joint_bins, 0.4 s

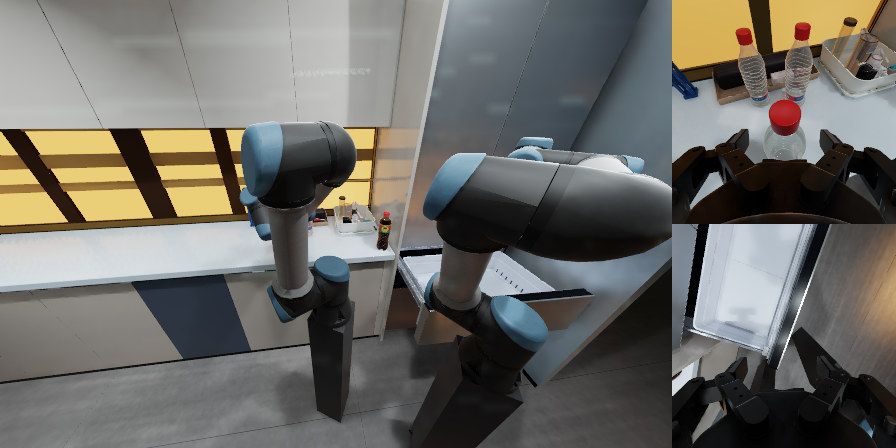R joints -205 -116 117 -90 -91 18, 330 -259 302, -2 0 -100, -68 -73 1, 85. L joints -125 -98 141 -171 -121 34, 240 612 218, 72 14 -68, 19 -98 -1, 85. Camera -460 52 666, 81 32 -49, 37 -93 0

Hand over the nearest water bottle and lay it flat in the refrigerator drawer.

128 128 128 128 128 128 255 129 150 134 92 121 126 255
